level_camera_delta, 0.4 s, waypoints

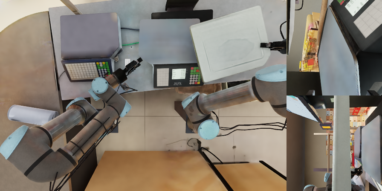R 569 977 167, -100 -4 3, -4 100 0, 26. L -39 1078 99, 77 29 58, -18 95 -24, 70. Camera 1255, -2 100 -8, 100 2 0

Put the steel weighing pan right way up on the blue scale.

R500500500500500500474 L501528514511490494494
